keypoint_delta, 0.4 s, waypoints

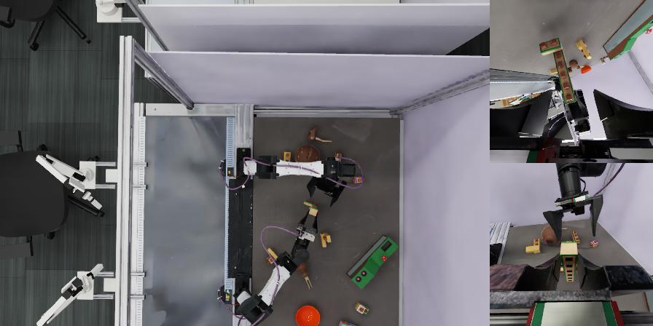R 248 1785 -182, 35 3 93, 93 -11 -35, 31. L 291 1791 -115, 6 81 -58, 84 -36 -41, 88. Camera 2009, -3 100 2, 100 3 0

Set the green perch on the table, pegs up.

R508506520522484492464489514 L510558508480498485456469474
